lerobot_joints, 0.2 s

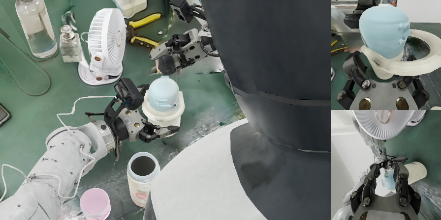R joints -21 -54 5 -62 56 -6 47, 508 -42 163, 16 91 -37, -7 -36 -93, 45. L joints 44 -72 -16 -45 69 -38 42, 434 -28 79, 18 -98 -11, -98 -18 2, 114. Camera -129 202 1080, 48 -20 -86, -38 -92 0
{"right_j1.pos": -20.9, "right_j2.pos": -54.0, "right_j3.pos": 4.5, "right_j4.pos": -62.1, "right_j5.pos": 56.1, "right_j6.pos": -6.4, "right_j7.pos": 47.4, "right_grip.pos": 37, "left_j1.pos": 43.7, "left_j2.pos": -72.2, "left_j3.pos": -15.9, "left_j4.pos": -44.9, "left_j5.pos": 69.4, "left_j6.pos": -37.7, "left_j7.pos": 41.8, "left_grip.pos": 95}

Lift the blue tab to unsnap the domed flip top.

{"right_j1.pos": -21.2, "right_j2.pos": -53.9, "right_j3.pos": 4.3, "right_j4.pos": -62.9, "right_j5.pos": 55.8, "right_j6.pos": -6.1, "right_j7.pos": 46.8, "right_grip.pos": 37, "left_j1.pos": 43.5, "left_j2.pos": -73.2, "left_j3.pos": -15.9, "left_j4.pos": -43.9, "left_j5.pos": 69.4, "left_j6.pos": -37.5, "left_j7.pos": 41.5, "left_grip.pos": 92}
